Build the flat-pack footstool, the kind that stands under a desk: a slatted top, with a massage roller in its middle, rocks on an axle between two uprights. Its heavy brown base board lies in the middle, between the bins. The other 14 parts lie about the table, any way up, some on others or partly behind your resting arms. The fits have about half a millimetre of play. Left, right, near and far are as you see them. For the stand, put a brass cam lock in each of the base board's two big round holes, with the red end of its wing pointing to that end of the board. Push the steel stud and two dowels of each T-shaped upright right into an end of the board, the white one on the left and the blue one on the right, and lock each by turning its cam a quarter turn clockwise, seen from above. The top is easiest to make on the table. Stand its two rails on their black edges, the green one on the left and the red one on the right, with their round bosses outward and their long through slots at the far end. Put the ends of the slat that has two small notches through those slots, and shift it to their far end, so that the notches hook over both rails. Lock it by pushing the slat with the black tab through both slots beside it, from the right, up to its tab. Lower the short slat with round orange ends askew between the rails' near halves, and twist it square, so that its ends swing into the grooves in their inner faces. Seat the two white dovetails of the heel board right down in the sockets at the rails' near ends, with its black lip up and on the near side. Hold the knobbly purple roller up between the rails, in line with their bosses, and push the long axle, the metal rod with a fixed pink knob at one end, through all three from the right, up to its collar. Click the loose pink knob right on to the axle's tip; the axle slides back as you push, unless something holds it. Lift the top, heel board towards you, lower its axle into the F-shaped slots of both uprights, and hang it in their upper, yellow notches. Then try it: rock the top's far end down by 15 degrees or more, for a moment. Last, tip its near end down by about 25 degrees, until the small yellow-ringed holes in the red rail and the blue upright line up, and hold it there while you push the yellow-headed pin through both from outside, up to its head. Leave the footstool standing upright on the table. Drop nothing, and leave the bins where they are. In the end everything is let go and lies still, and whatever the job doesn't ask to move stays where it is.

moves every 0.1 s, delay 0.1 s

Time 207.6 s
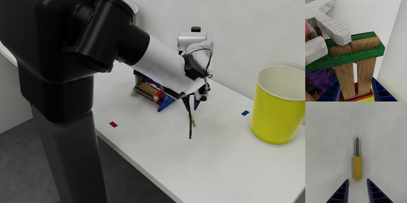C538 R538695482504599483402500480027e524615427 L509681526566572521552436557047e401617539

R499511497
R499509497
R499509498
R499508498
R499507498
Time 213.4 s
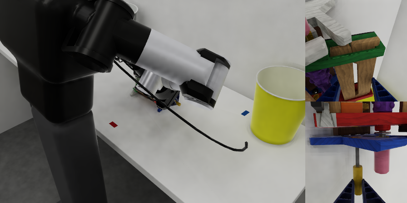C538 R522692492525580554556442560012e533606407 L509681526566572520552436557047e401617539

R493500507
R494500506
R497500504
R497500504
R496500504
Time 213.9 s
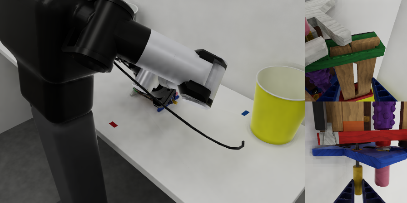C538 R519692495525580554555442560012e532608410 L509681526566572520552436557047e401617539

R496500505
R498500503
hold
hold
hold
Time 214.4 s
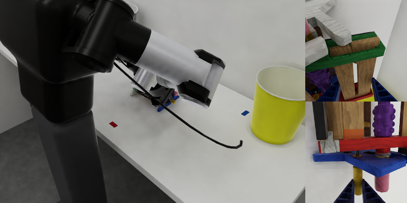C538 R518692496525580554555442560012e532609411 L509681526566572520552436557047e401617539

hold
R499500502 L500500500500500500514
R497499503
R496499503
R497499503 L498503500500500501492
R498499502 L498503499500500501492
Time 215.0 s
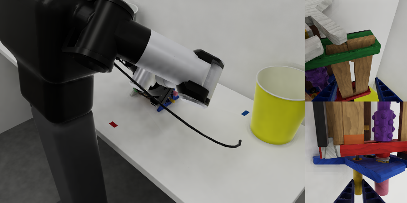C538 R517692497526580554555442560012e531609412 L509680526567572520552436557056e401617539

R498499501 L498502500500500501495
R498499501
R498500501
R498500501
R498499501
R498499501
R498500501
R499500501
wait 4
R499500501500500501514 L500500500500500500506
R499500501500500500509 L500500500500500500506
R500499500500500500506
